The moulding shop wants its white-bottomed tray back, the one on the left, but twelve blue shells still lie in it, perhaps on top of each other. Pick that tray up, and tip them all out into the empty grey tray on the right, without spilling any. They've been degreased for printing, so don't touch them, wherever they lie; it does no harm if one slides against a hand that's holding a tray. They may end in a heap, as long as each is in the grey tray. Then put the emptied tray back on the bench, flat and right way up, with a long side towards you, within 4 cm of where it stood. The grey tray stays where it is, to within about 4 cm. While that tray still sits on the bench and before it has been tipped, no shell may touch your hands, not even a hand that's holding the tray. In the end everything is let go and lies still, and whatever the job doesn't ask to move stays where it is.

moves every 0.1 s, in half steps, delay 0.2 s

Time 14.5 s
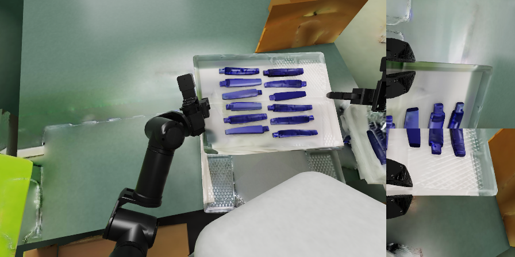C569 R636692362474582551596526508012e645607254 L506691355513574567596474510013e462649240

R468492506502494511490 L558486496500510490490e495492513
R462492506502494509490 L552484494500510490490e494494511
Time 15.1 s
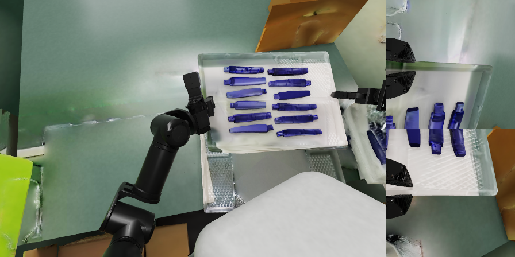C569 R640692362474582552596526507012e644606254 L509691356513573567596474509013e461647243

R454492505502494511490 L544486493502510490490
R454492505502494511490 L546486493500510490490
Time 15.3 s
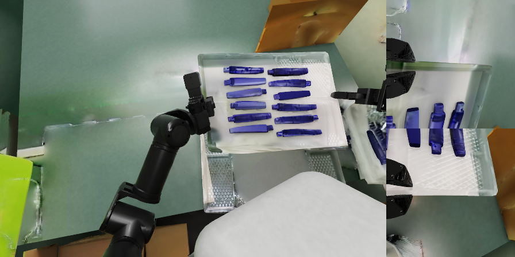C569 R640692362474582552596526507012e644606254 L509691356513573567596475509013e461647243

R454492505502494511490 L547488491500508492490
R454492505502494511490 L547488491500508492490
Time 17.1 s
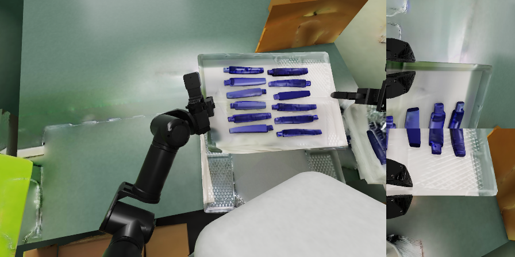C569 R640692362474582552596526507012e645606254 L509691356513573567596475509013e461647243

R456494505502494511490 L547486491500510490490
R454494503502494511490 L547486491500510492490
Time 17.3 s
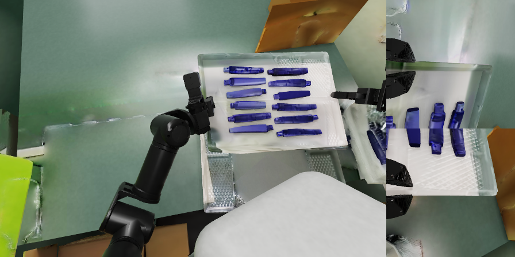C569 R640692362474582552596526507012e645606254 L509691356513573567596475509013e461647243

R454490507506494511490 L546482497504510491490
R454486513508494512490 L545480501506508491490
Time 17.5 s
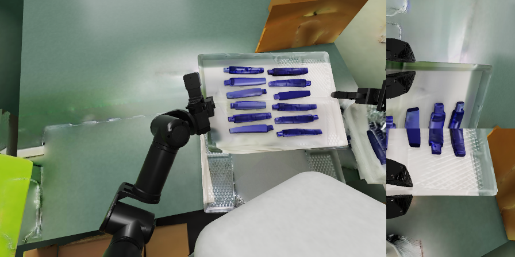C569 R640692362474582552596526507012e645606254 L509691356513573567596475509013e461647242

R455478519512494511490 L546472505512508492490
R454472523516494509490 L545468509516510493490e470492506
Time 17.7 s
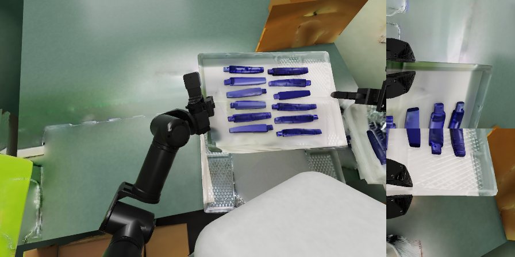C569 R640692363474581553596526507012e645606253 L509691357513573568596475508013e460647242

R455472521518494510490 L545466509518510491490e462490506
R454474517518494512490 L544466507518512493490
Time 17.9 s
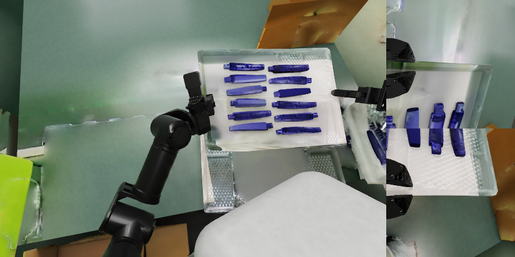C569 R640690365474578557596526508012e645606252 L509689359513569571596474508013e459647242

R456474514518492510490 L546466503517512495490
R457470512518492510490 L547466501518510493490
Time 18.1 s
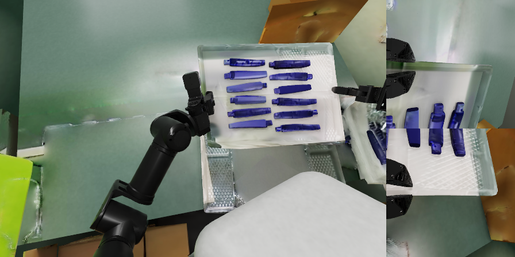C569 R639688367474574562596526510012e646605251 L509686361513565575596474506013e455646243

R458472508516492509490 L548468496518510493490e480498496
R456474503516492509490 L547470491518512493490e476496497
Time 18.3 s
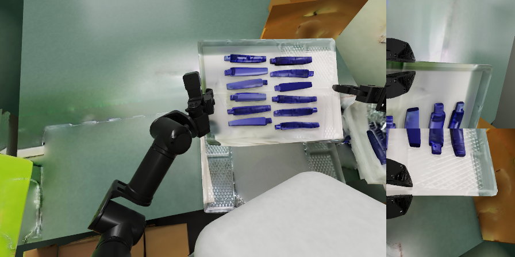C569 R639685369473570566596525512012e647605249 L509684363512560579597475504013e454646242

R455472499518492510490 L547466491517512495490
R458470495520492510490 L548466487517512495490
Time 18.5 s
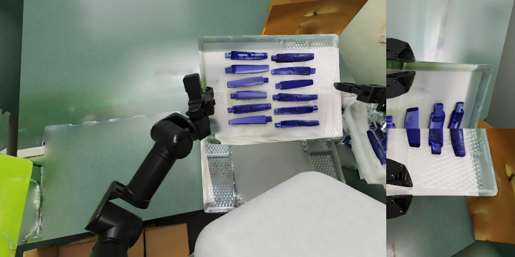C569 R639683370473567569596525513012e648604247 L509682363512556582597474503013e452646241

R460470488521492508490 L550466477520512494490
R459468481521492508490 L551466472520512494490
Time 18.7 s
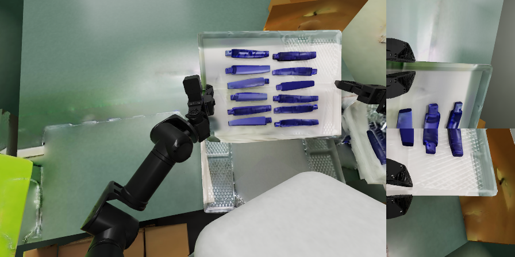C569 R639681371473562574596524515012e649603245 L508679364512550586597475501013e450646241

R460466475521492508490e505518448 L552464464522512494490
R461464470523492507490e500532439 L551462459523512497490e481508474
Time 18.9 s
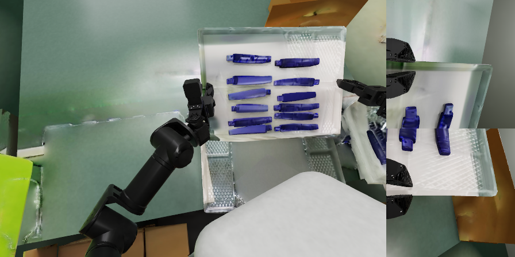C569 R639677370472554579596523518012e650602241 L508675363512542590597476499013e448648238

R462462466525492509490 L552464454521514496490e481506474
R460458465525490507490 L552462454521514496490
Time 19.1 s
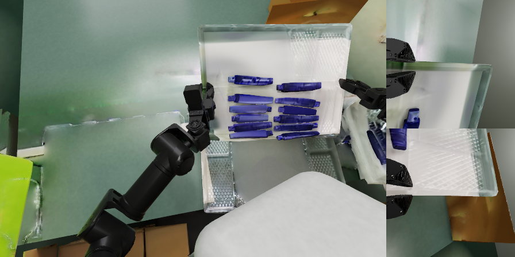C569 R639674368472548583596522519012e651604236 L508671361511534593597477497013e447649235

R460458465523490507490 L551466451522512494490
R460458465523490507490 L551468451521512496490
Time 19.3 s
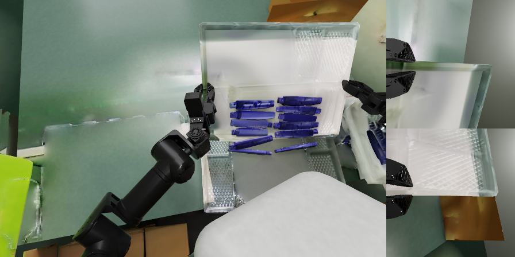C569 R639670365472540587596521521012e650607229 L508667359511526596597478494013e444649232

R461462463525490507490 L551470449521514496490
R459462463525490505490 L549470449521514496490
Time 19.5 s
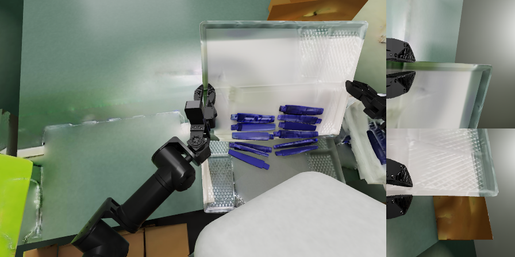C569 R639667362472533590595519522012e649609224 L509663356511518598598479493013e443650228

R459462463525490505490 L549474449521512498490
R458460465525488505490 L549472451521512498490
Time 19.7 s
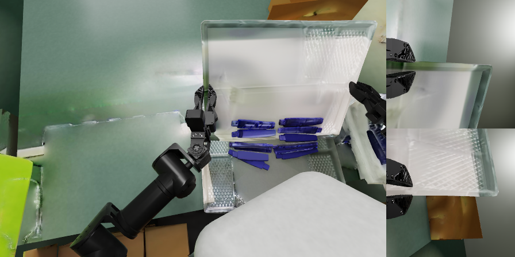C569 R640664360472527592595519524012e649611220 L509660353511511599598480491013e443651226

R458464467524488503490 L548478453521514498490
R457466469524488503490e471540472 L548482455521514498490
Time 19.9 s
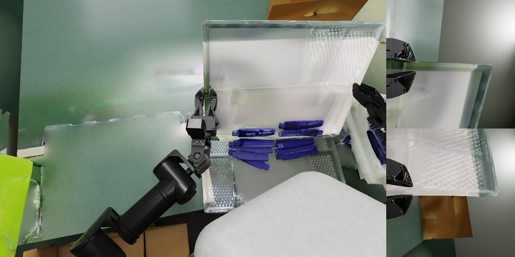C569 R640660356472516595595516525012e646615215 L509656349511500599598482489013e442651223

R457472471526488503490e468546477 L547484459520514500490
R458470475528488504490 L547480461520512500490
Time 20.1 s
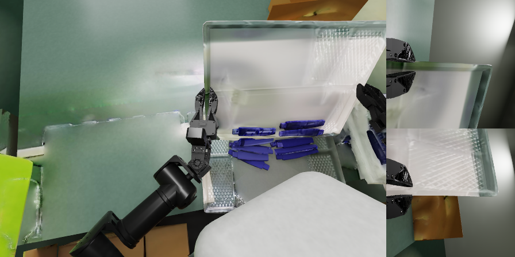C569 R640656353472508596595514526012e644618212 L510653346512492599598483487013e442652221

R457472481526488503490 L548482467522512501490
R458476485524488501490 L546486473522512501490
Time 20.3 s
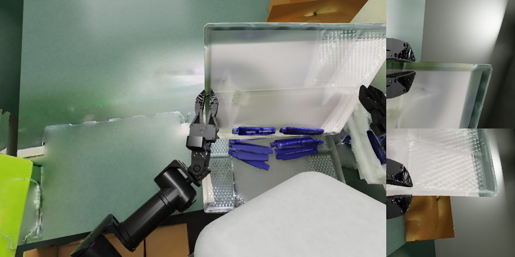C569 R640653350472499596595512528012e641622210 L510650343512483598598485485013e443652220

R454476513522488501490 L545484501520512502490
R454478537522488501490 L544482525518512502490
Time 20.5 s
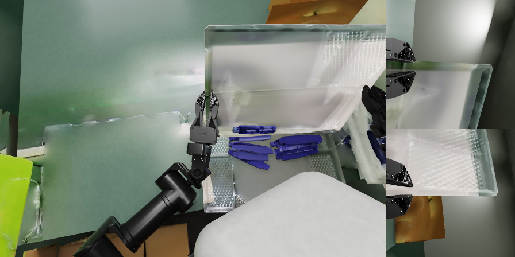C569 R640650349472490595595510529012e638626210 L510648341512475596598486484013e444653220

R451474557518488500490e468548565 L540476545516512503490
R449480567513488498490 L539478557511510504490
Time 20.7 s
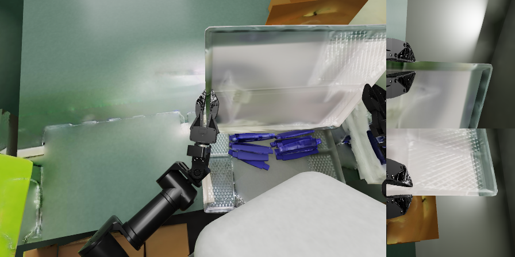C569 R641649351472483595595509530012e636630213 L510647343512469594598488483013e447653222

R450480565510488500490 L539478557508510502490
R451484561508488500490 L540480553506510501490
